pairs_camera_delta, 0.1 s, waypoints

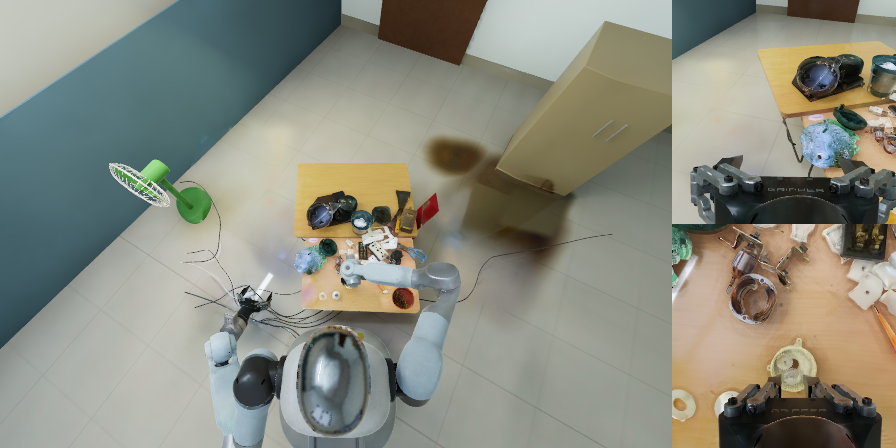R 72 308 1389, 2 41 91, 100 -6 1, 25. L -321 277 1176, 24 -48 84, 96 23 -14, 104. Camera 1432, -1 -41 -91

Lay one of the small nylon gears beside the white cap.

R: position x=+0 y=+6 z=+12 rotation rx=-0.1 ry=+0.0 rz=-0.3 grip=-1
